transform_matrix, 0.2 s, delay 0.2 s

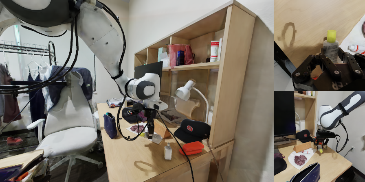R 649 -5 66, 0 -1 -100, 57 82 -1, 44. Camera 292 -400 394, 54 83 -14, 84 -55 3
matrix: -0.821 0.570 0.002 0.649 0.570 0.821 -0.010 -0.005 -0.007 -0.007 -1.000 0.066; gripper: 0.044

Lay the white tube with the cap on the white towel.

matrix: -0.607 0.795 -0.003 0.689 0.795 0.607 0.004 0.001 0.004 0.000 -1.000 0.068; gripper: 0.004
